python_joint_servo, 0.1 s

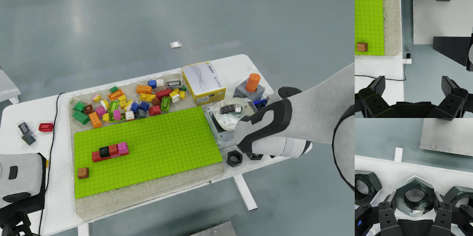R joints -4 17 -12 -146 9 162 101, 434 -388 41, 0 -1 -100, -18 98 -1, 52. L joints 0 -40 1 -155 0 113 44, 325 254 303, -3 -1 -100, -100 -2 3, 85. Camera 150 0 809, 54 -15 -82, -27 -96 0
right.servo_j([-0.067, 0.290, -0.215, -2.540, 0.154, 2.824, 1.763])
right.gripper.move(0.052)
left.servo_j([-0.008, -0.696, 0.017, -2.697, 0.003, 1.971, 0.775])
left.gripper.move(0.085)

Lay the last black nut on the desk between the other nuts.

right.servo_j([-0.099, 0.324, -0.186, -2.516, 0.204, 2.830, 1.715])
right.gripper.move(0.012)
